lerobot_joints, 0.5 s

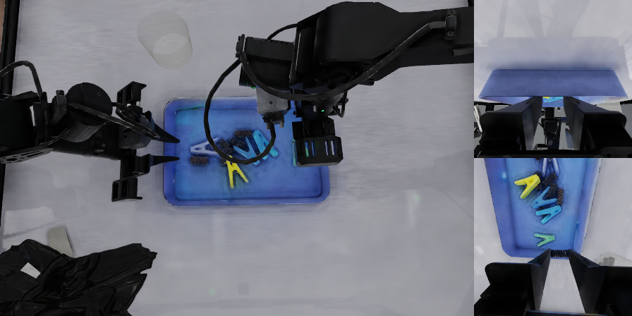R joints -10 115 90 -65 0 -12, 66 -87 82, 0 0 -100, 100 3 0, 29. L joints 11 83 19 24 9 7, 32 129 40, -2 -78 -63, 100 -2 0, 25. Camera -128 27 707, 21 -1 -98, -3 -100 0
{"right_j1.pos": -10.0, "right_j2.pos": 114.6, "right_j3.pos": 90.3, "right_j4.pos": -65.4, "right_j5.pos": 0.1, "right_j6.pos": -11.8, "right_grip.pos": 36, "left_j1.pos": 10.8, "left_j2.pos": 83.3, "left_j3.pos": 18.7, "left_j4.pos": 24.3, "left_j5.pos": 8.7, "left_j6.pos": 7.2, "left_grip.pos": 32}

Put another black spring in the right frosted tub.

{"right_j1.pos": -30.7, "right_j2.pos": 110.3, "right_j3.pos": 93.6, "right_j4.pos": -72.7, "right_j5.pos": 0.4, "right_j6.pos": -31.2, "right_grip.pos": 0, "left_j1.pos": 10.8, "left_j2.pos": 83.3, "left_j3.pos": 18.7, "left_j4.pos": 24.3, "left_j5.pos": 8.7, "left_j6.pos": 7.2, "left_grip.pos": 31}
